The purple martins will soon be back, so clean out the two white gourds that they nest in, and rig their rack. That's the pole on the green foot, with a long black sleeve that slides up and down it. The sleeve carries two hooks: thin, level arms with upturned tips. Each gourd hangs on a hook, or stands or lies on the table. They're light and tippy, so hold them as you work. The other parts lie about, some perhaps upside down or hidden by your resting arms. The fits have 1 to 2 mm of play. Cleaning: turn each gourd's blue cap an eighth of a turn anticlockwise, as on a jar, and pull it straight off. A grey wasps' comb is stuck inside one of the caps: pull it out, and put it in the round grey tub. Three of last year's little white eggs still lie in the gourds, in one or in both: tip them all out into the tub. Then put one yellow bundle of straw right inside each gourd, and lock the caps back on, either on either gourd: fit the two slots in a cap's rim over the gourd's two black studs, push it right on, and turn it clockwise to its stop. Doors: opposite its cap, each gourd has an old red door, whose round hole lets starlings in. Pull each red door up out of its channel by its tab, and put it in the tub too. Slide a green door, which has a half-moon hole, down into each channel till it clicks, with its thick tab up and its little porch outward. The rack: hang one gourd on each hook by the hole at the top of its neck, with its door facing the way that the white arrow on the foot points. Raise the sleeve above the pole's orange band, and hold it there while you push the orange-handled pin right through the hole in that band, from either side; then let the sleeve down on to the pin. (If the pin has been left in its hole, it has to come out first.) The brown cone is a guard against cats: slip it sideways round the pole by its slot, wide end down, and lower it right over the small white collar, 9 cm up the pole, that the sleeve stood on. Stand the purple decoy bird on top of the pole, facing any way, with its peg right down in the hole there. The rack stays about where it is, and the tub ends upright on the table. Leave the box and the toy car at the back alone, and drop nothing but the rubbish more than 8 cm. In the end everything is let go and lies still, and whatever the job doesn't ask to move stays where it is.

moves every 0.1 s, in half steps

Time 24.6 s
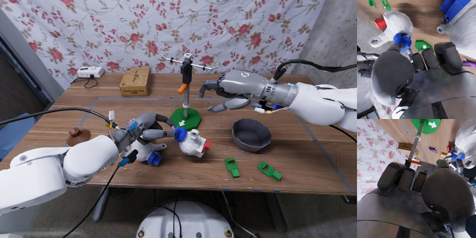C547 R521582342436574519548558434037e622549248 L497602331584555498481534592011e389549235

R441532426444492551500 L469474546531566519493
R441532426445492553500 L471468550533566518493
R443536447461494537500 L474466553533562518493
R446538464476496521500 L481462554530560515493
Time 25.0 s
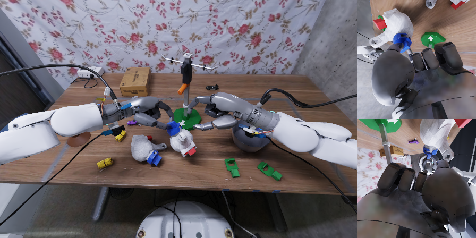C547 R510588329416554495535547419037e616558247 L492598336569567472525515596011e390546246

R459522482490498510500 L491468547521540510493
R472514492496500504500 L496472541516522504493
R487506499 L502482518508510500493
R496502499 L502492510
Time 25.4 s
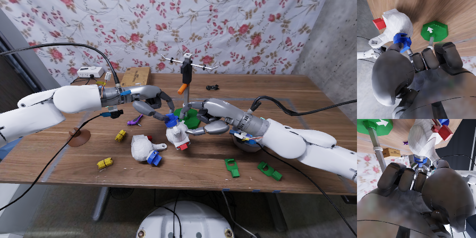C547 R505590328415552493534546418037e613561247 L491594341562572468539507592011e395547255

L501496504
L500496503
L500496503
L500496503
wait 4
R489512497503498503500
